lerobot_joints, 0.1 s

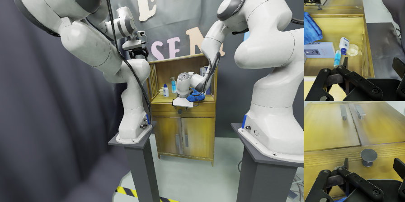R joints -1 43 43 -132 -118 143 140, 378 74 -44, 46 14 -88, -1 99 16, 88. L joints 1 -64 7 -161 3 126 5, 347 350 389, 48 -1 -88, 2 100 0, 88. Camera -524 -5 348, 89 33 -30, 30 -94 -14
{"right_j1.pos": -1.4, "right_j2.pos": 42.8, "right_j3.pos": 42.8, "right_j4.pos": -132.1, "right_j5.pos": -117.8, "right_j6.pos": 143.2, "right_j7.pos": 140.5, "right_grip.pos": 100, "left_j1.pos": 1.3, "left_j2.pos": -64.1, "left_j3.pos": 7.2, "left_j4.pos": -161.2, "left_j5.pos": 2.7, "left_j6.pos": 126.0, "left_j7.pos": 5.1, "left_grip.pos": 100}

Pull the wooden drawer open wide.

{"right_j1.pos": 0.9, "right_j2.pos": 50.3, "right_j3.pos": 40.0, "right_j4.pos": -125.5, "right_j5.pos": -121.5, "right_j6.pos": 141.9, "right_j7.pos": 140.9, "right_grip.pos": 100, "left_j1.pos": 1.3, "left_j2.pos": -64.1, "left_j3.pos": 7.2, "left_j4.pos": -161.2, "left_j5.pos": 2.7, "left_j6.pos": 126.0, "left_j7.pos": 5.1, "left_grip.pos": 100}
